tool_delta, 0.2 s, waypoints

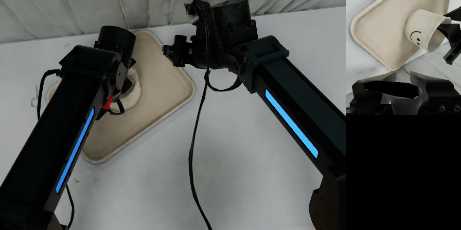R -2 655 321, -67 67 32, -74 -64 -21, 26. L -150 693 236, -23 96 18, -65 -1 -76, 32. Camera 759, 0 96 27, 100 0 0

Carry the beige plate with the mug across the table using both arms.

R500500500500500500501 L500500499500500500501
